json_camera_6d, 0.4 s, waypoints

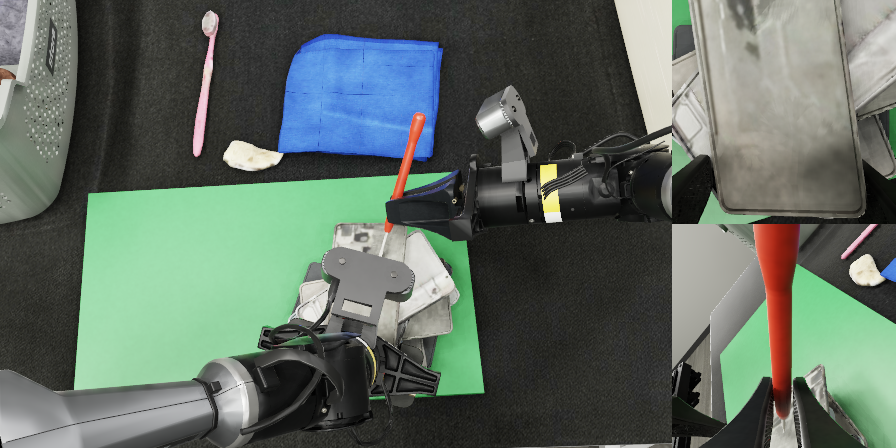R 64 -19 817, -94 8 33, 28 -35 89, 11. L 20 125 816, 12 6 99, 96 24 -13, 75. Camera 854, -3 -39 -92
{"right": {"position": [0.064, -0.019, 0.817], "rotation": [-0.190, -0.932, -0.310, 0.277, -0.354, 0.893], "gripper": 0.011}, "left": {"position": [0.020, 0.125, 0.816], "rotation": [0.251, -0.968, 0.032, 0.961, 0.245, -0.128], "gripper": 0.075}}

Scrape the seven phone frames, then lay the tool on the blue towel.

{"right": {"position": [0.065, -0.012, 0.826], "rotation": [-0.210, -0.930, -0.300, 0.281, -0.352, 0.893], "gripper": 0.000}, "left": {"position": [0.018, 0.126, 0.818], "rotation": [0.245, -0.969, 0.038, 0.963, 0.239, -0.121], "gripper": 0.065}}
